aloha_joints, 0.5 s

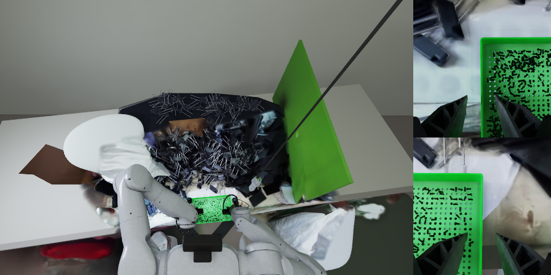R joints -107 -40 58 -133 88 39 -67, 246 -163 44, 34 3 -94, 9 -100 0, 30. L joints 174 72 -126 -128 -163 -34 46, 223 76 45, 21 2 -98, 9 -100 0, 31. Camera 71 -8 1234, 47 0 -88, 0 -100 0
[3.034, 1.261, -2.192, -2.233, -2.841, -0.589, 0.798, 0.39, -1.875, -0.692, 1.012, -2.317, 1.534, 0.688, -1.168, 0.38]

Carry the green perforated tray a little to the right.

[3.031, 1.257, -2.197, -2.230, -2.850, -0.581, 0.798, 0.00, -1.876, -0.692, 1.012, -2.318, 1.533, 0.688, -1.168, 0.00]
